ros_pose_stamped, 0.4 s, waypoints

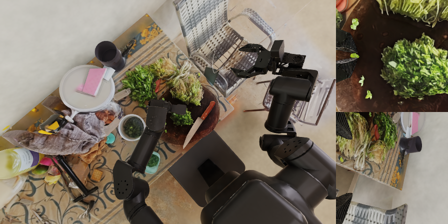R 380 -429 276, 75 34 -56, 40 -92 -2, 95. L 433 -30 52, 0 0 -100, -67 75 0, 10. Camera 351 -11 1027, 5 -4 -100, -66 -75 0
right_pose: {position: {x: 0.3801, y: -0.4287, z: 0.2761}, orientation: {x: -0.867, y: -0.174, z: -0.455, w: 0.103}}
right_gripper: {position: 0.0946}
left_pose: {position: {x: 0.4327, y: -0.0298, z: 0.0521}, orientation: {x: -0.356, y: 0.934, z: -0.002, w: 0.001}}
left_gripper: {position: 0.0102}

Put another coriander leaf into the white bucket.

left_pose: {position: {x: 0.4331, y: -0.0271, z: 0.0676}, orientation: {x: -0.357, y: 0.934, z: -0.001, w: 0.002}}
left_gripper: {position: 0.0081}
